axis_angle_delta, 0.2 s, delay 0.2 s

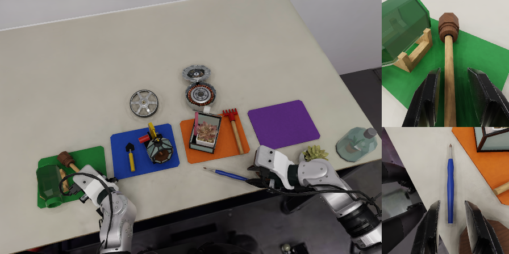R 261 -136 43, 37 67 -64, 88 -47 0, 29. L 352 281 18, 72 55 -42, 61 -79 1, 30. Camera 68 60 712, 47 -10 -88, -20 -98 0

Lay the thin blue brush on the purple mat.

right position: 0.6 1.3 -1.6; rotation: 0.20 0.67 -0.71 0.5; gripper: 2.8
left position: -1.0 -0.6 1.1; rotation: 0.77 0.56 0.31 0.3; gripper: 3.0
